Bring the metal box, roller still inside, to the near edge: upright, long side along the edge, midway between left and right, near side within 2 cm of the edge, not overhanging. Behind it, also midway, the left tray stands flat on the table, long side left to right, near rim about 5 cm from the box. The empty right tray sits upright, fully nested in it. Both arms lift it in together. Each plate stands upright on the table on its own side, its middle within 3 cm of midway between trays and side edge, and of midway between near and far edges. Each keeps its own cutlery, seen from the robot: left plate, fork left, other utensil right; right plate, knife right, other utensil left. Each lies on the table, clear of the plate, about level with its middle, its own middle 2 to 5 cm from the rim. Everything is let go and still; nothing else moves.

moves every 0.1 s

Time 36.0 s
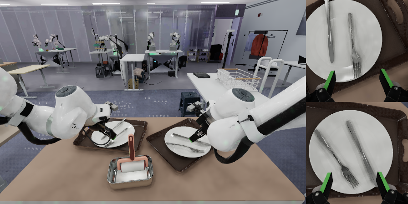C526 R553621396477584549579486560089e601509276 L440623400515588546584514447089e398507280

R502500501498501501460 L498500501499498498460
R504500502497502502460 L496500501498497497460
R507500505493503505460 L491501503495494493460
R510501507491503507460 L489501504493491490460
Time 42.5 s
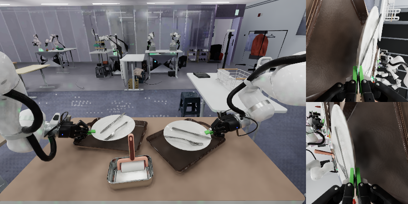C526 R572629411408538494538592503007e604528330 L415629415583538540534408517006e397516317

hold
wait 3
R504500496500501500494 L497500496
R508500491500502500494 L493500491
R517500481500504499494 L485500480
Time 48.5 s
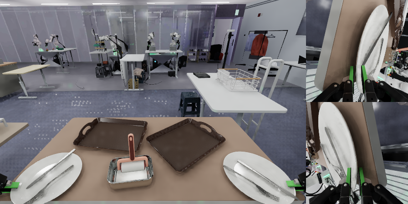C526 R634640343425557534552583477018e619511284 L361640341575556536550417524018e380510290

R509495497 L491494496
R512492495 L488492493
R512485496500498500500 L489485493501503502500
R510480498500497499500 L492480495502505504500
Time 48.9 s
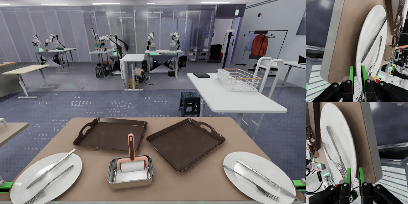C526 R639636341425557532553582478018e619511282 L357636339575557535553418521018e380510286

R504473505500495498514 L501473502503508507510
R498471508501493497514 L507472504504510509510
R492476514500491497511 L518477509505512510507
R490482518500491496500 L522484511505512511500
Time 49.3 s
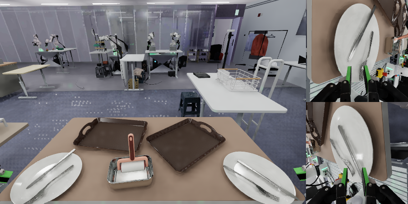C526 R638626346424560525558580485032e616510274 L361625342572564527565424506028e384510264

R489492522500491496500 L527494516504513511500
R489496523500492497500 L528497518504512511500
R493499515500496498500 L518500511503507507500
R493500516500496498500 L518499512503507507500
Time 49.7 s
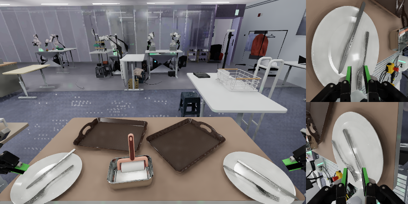C526 R633624353425564517563577491032e615510277 L371624349567571520574433491028e387511257

R491499519500494497500 L522499514505510508500
R491499518500494498500 L521499514503508507500
R493501519500495498500 L519500513503507507500
R493499519501494498500 L521499514505510508500
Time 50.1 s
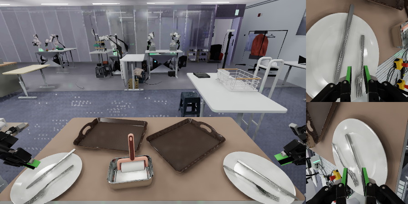C526 R630623360426566511567574497032e615510281 L380624354562577515578442476028e387512255

R492498517500495498500 L521499514504507508500
R491500519499495497500 L520500514503507507500
R492501519501494497500 L521498514505510508500
R492499517500494498500 L520498513503508507500
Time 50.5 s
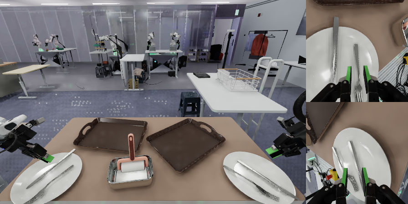C526 R626623368429570505570571504032e614510286 L390623361555582511579452462028e387512254

R490501520499494498500 L521500510504507508500
R491500523501493498500 L524499505506510509500
R491498519501495498500 L522498505504507507500
R490500519500495498500 L521499499503506506500
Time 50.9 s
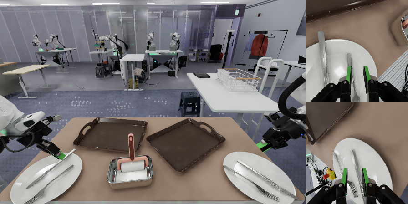C526 R622623376431573499572568510032e613511293 L399623363548587510578462450028e387513252

R491500521500494498500 L523499494505509508500
R489500523500495498500 L526498495504508508500
R488502523499495498500 L525498493504507507500
R490500522500494498500 L524499491504509508500
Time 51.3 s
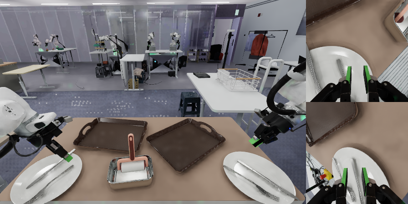C526 R617623384434575494574566516032e612512300 L410622360541591508573473437028e388515247

R489498523500494498500 L526498491504507508500
R488501523499494498500 L526499491505507507500
R490502523500494498500 L526499491505509508500
R489500523500494498500 L526499492504508507500
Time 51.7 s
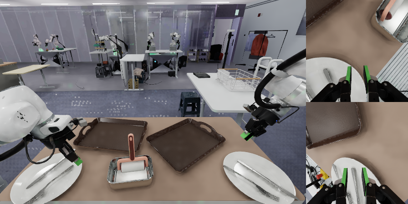C526 R612622394438578489575563523032e610515307 L422622356532594509566485427028e387518241

R487501523500494498500 L525498492504507508500
R489500524500494498500 L526498491505509508500
R491499522500495498500 L527498491505508508500
R489501522499494498500 L526499492505507507500
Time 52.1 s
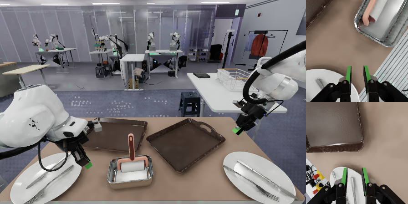C526 R607622404442580485575559529032e607518315 L434621352523597511557496418028e385520238

R488501523499493498500 L526499492505509508500
R489500523499494498500 L526498492504508507500
R489501523499494497500 L526498493504507507500
R489501523500494498500 L527498493505509508500
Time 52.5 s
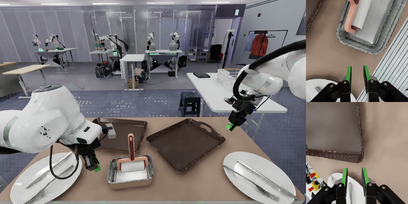C526 R603622413447582480574556536032e605523323 L445621348515598514545506411028e385519239

R489500522500494498500 L527499493505508507500
R489502523499494498500 L526498493505507507500
R489500524499494498500 L527498494505509508500
R489500522499494498500 L528498492504508507500
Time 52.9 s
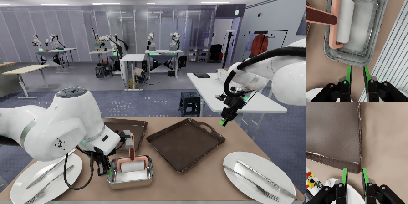C526 R597622423452584476573554543032e603529331 L457620344506598518531516406028e388517242

R489502522499495498500 L527499493504506506500
R489503524500495498500 L525501494504507507500
R488503526500495498500 L530500492504507506500
R493503514499497499500 L516500497502503503500
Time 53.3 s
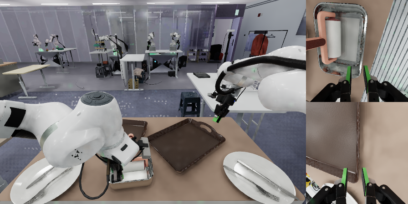C526 R593623432457586473572551548032e601536339 L468621341501598522520521404028e392515246

R495502510499498500500 L510501499502501502500
R495502511 L511501498502502503500
R493503514499498500500 L516501497502503503500
R494505511 L512501499502502502500
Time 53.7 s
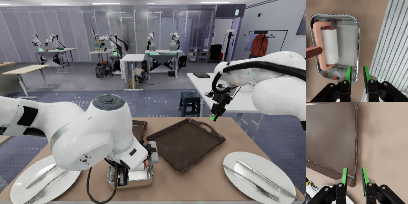C526 R590624437459587472571550549032e601541343 L474621339498597523515523404028e394513249

R496502509499498500500 L508501500
R497501506 L506500500502500501500
R497502505 L506500501
R498503505 L506501501501501501500
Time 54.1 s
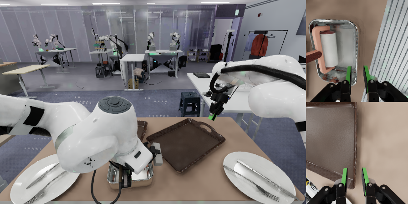C526 R589624440460587471571550550032e601545345 L476622338498597525514525404028e396513250

R497503506 L506501500
R496503506500499501500 L506501500501501501500
R497502504 L504500501
R498501501 L502500502
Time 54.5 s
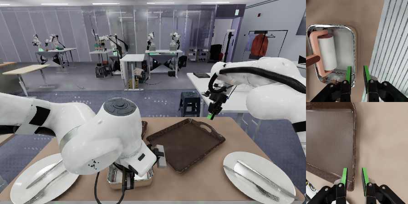C526 R588625442460587471571549551032e601547347 L479622338497597525512525404028e397512251

L500499503
R500502499 L500500502
R500502499
R499502499
hold
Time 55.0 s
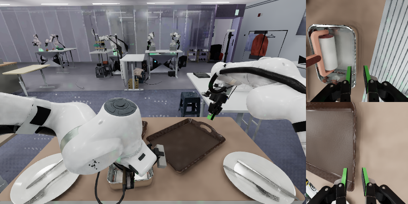C526 R588625442459587471570550551032e601547347 L478622338497597525512525404028e398512251

hold
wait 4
R499503499500500500492 L499504502500500500492
R497507498500500500492 L498508503500500500492
R494514495500500500494 L496518506500501500495
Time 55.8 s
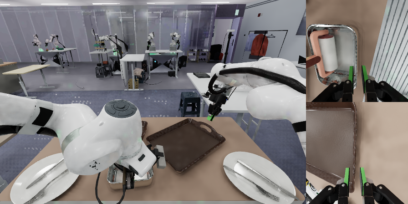C526 R588626441459586470570551550024e601547347 L478624339497597525512525404020e398512252

R492518494 L495522507
R494512495 L497516505
R495509496 L499512504
R496507496 L499511503
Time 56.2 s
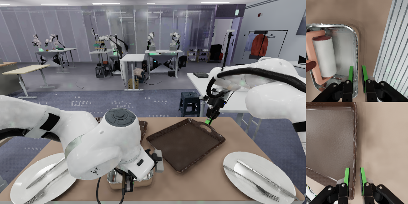C526 R585632439459586470570551550024e599546346 L477631341497597525511525404020e402511257

R496509497 L498512503
R497506498 L499508503
R498503498 L500505502
R499502499500501500476 L500503501501501500490
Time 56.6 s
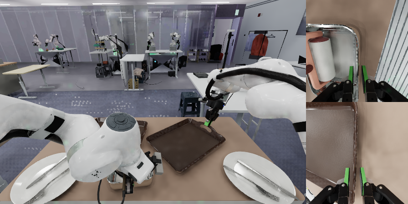C526 R584635438459586470570551550023e599545346 L477634342497597525511526404018e404510259

R499501500500501499476 L499502501501501500490
R500500500500500499479 L499500500500500500483
R500500500501500500490 L499499499500500500490
L499499500500500500493
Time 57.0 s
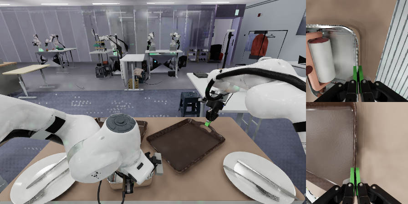C526 R584635438459586471570550550005e599545346 L477635342497597526511526404005e404510260

L499499499500500500495
L499497499500500500495
L499495499500500500495
L500493500
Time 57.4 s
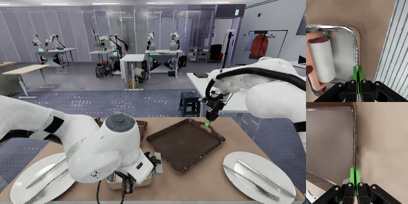C526 R584635438459586471570550550005e599545345 L476634342497597526511526404005e404510259

L501491501
L501492501
L501493500
L500494499
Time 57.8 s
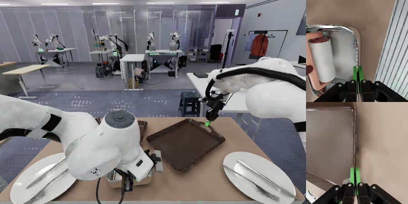C526 R584635438459586471570550550005e599545345 L476632342497597526511526404005e402511257

L501495500
L501497500
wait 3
R502500500 L503499499
R504500500500501500496 L504498497
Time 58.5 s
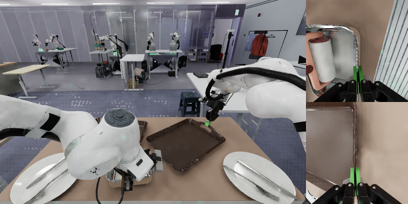C526 R584635438459587471570550550005e599545345 L477631342497597526511526404005e402511257

R508499501500502500496 L509499494500502500495
R510499502499503500496 L512499492500503500495
R512499501499504500496 L517500491500503500495
R513499500499505500496 L519500492500503500495
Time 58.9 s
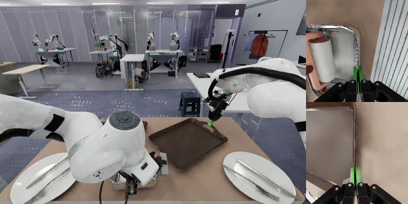C526 R589635439458587473573550547005e600544345 L482631338499597526507526404005e403510258

R513500497500506500496 L522501493500504500495
R513499495500507500496 L523501496500503500495
R512499492500507500496 L522502497500503500495
R511500491500508500496 L521503497
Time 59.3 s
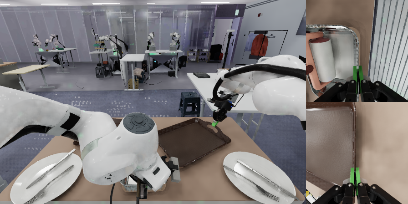C526 R594635436456587477577550540005e602540342 L491631336500597525502525403005e406509263

R510500490500508500496 L516505498501502500495
R510500490500508500496 L511506499
R505500494500505500496 L505504500
R504500495500504501496 L503503500
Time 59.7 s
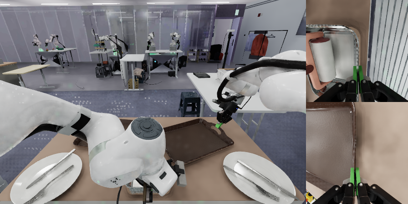C526 R598635433454587481580550533005e603536338 L495633335500597525500525403005e409509267

R504500495499505501496 L502503501
R506500494499505500496 L502505501
R503499496 L501503502
R501499497500503500496 L500502501
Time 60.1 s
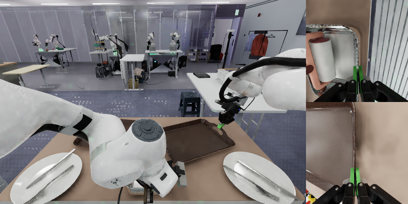C526 R600635431453587483582550529005e604534336 L495634335500597526500526403005e410509267

R503500496500504500496 L500503500
R505500494500505500496 L500504500
R502499497 L500503500
R500500498 L500503500500500500514
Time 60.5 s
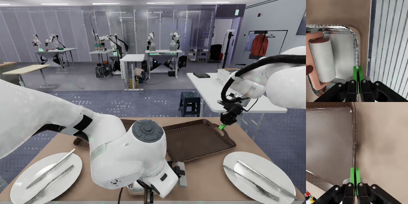C526 R602635430452587486583550525005e604532335 L495634335500597526500526403005e410509267

R501500499500502500496 L500502500500500500510
L500502500500500500509
hold
hold
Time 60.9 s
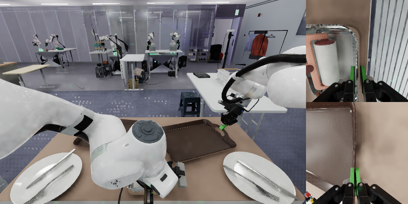C526 R603635429452587487583550524005e604531334 L495635335500597526500526403015e410509268

hold
hold
hold
hold
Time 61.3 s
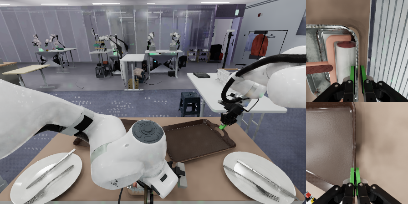C526 R602635429452587487583550524005e604531334 L495635335500597526500526403015e410509267

hold
L500497499
L499494498
L500488499499499500500
L499483499499498499500
L501479503498495498517
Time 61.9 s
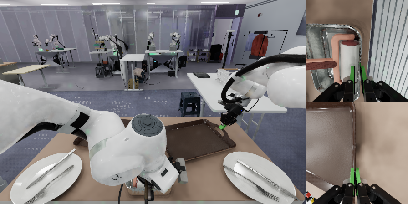C526 R602635429452587487583550524005e604531334 L496630335501597526503526403017e408509265

L500478505497492497517
L502477512495489496513
L502479515495487495500
L502481518495486494500
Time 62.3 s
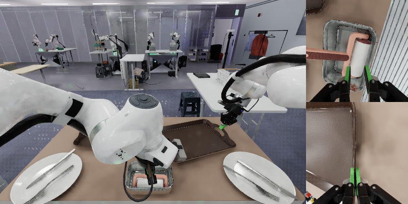C526 R602635429452587487583550524005e604531334 L496622341504598521522519404032e407509265

L503483518494485494500
L504484519494485493500
L504485519494485494500
L504488518495485494500
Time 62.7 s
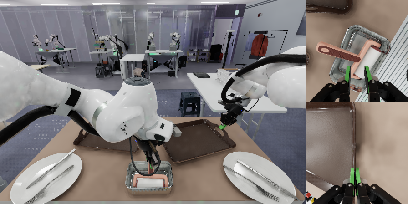C526 R602635429452587487583550524005e604531334 L497616350509598515546509412032e407509268

L504489518494486494500
L504492519494486493500
L504494520494485493500
L505494519495485494500
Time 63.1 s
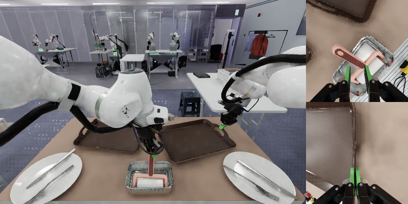C526 R602635429452587487583550524005e604531334 L498613359516598510565497424032e409508274

L505494519495486494500
L504494519495485493500
L504494520495485493500
L505494519495486493500
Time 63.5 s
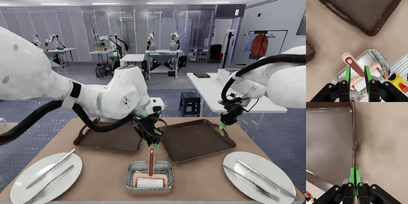C526 R602635429452587487583550524005e604531334 L499611368523597508580486442032e410508279

L506493519494486493500
L505494520494485493500
L505494520495485494500
L505495520495485493500
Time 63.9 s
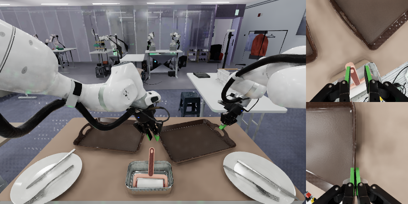C526 R602635429452587487583550524005e604531334 L500609376530595507589475461032e410508285

L505496519495486493500
L502499520495486493500
L502501520495485493500
L500505521495485493500
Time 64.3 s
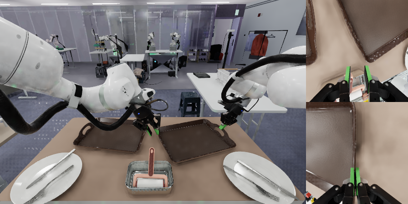C526 R602635429452587487583550524005e604531334 L500609386538592508592463487032e411509291

L499508521495485493500
L499510521495486494500
L500511520496486494500
L504514516496488494500
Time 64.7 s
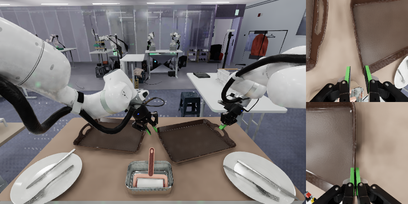C526 R602635429452587487583550524005e604531334 L499614395544589511589455510032e411510298

L506516512497491495500
L506513508498494497500
L508509506499495497500
L508507503499497498500
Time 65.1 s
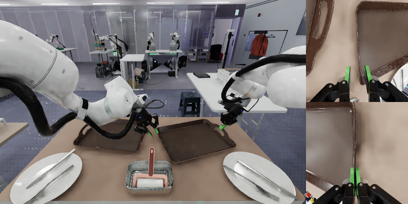C526 R602635429452587487583550524005e604531334 L501620399547587513585452520032e412512304

L506508502499498498500
L505506503499498499500
L505503502
L506503500500499499500
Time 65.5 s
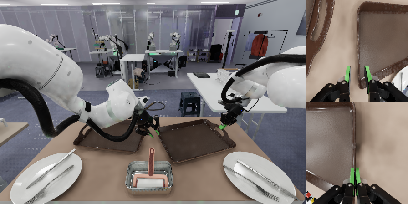C526 R602635429452587487583550524005e604531334 L502623400547587514584451523032e413513307

L505504500
L505505500
L505503500
L504500500
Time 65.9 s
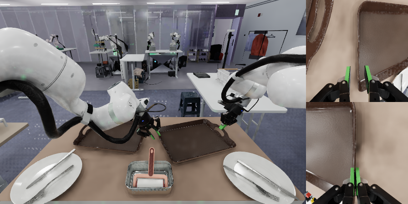C526 R602635429452587487583550524005e604531334 L504625401548587514583450524032e414514309

L502499499
hold
hold
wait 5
L502503500500499500492
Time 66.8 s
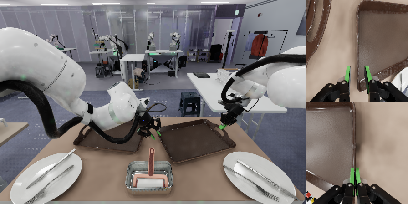C526 R602635429452587487583550524005e604531334 L504625400548587514583450524030e414514309

L505507500500499500492
L510514501500499500495
L513520503
L513519505
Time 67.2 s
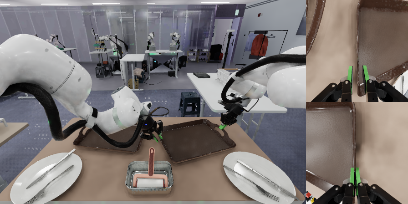C526 R602635429452587487583550524005e604531334 L508631400548587514583450524023e416516313

L511515504
L506509503
L504506502
L502503502500500500476
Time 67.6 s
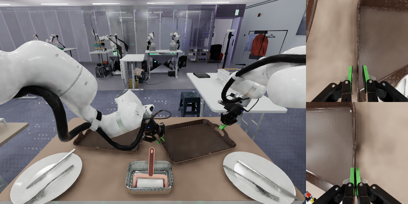C526 R602635429452587487583550524005e604531334 L510635401548587514583450524022e417518316

L502501502500500500476
L501500501500500500480
L500500501500500500490
R499496500 L501496501
